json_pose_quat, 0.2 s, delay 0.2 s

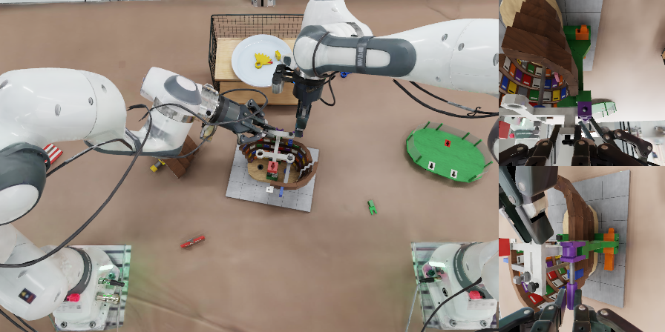R 371 -91 159, -50 10 -86, 85 -17 -51, 11. L 361 -6 184, -17 -84 -52, 98 -20 -1, 14. Camera -41 28 1065, 32 2 -95, -1 -100 -3
{"right": {"position": [0.371, -0.091, 0.159], "rotation": [0.203, -0.746, -0.612, 0.166], "gripper": 0.011}, "left": {"position": [0.361, -0.006, 0.184], "rotation": [0.309, 0.674, 0.552, -0.382], "gripper": 0.014}}

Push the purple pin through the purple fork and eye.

{"right": {"position": [0.372, -0.081, 0.159], "rotation": [0.203, -0.747, -0.610, 0.165], "gripper": 0.000}, "left": {"rotation": [0.308, 0.674, 0.552, -0.382], "gripper": 0.000}}
